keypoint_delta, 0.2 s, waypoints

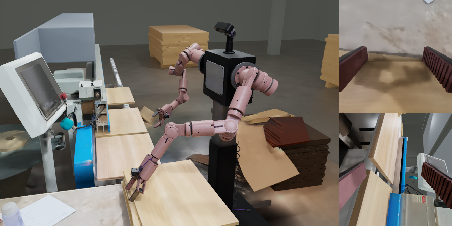R -107 822 2074, -53 18 -83, -10 -98 -15, 80. L -174 802 1174, -56 81 -17, -30 0 95, 80. Camera 923, 0 34 94, 100 0 0

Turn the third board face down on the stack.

R500500500500504500499495499 L511501503502502507503502497
